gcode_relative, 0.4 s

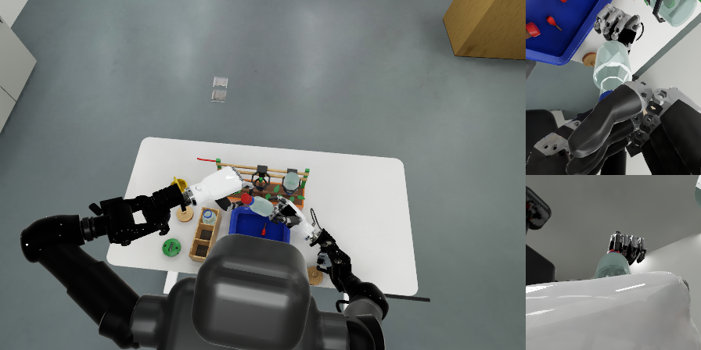R 358 -59 203, -10 54 84, 90 41 -16, 66, tips -37 117 193, -32 202 194, -41 131 146, -61 134 136, -82 139 129. L 340 27 319, -22 -73 -65, 65 -61 46, 28, tips 52 111 186, 56 175 196, 56 125 144, 76 130 135, 97 134 126. Camera -5 -34 1180, 44 2 -90, 8 -100 2

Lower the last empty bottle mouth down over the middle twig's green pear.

T1 G91 G1 X-2.3 Y3.7 Z3.4 A0.4 B0.4 C-0.5 S71.3
T2 G91 G1 X0.2 Y1.5 Z-1.1 A0.2 B0.0 C0.0 S0.0
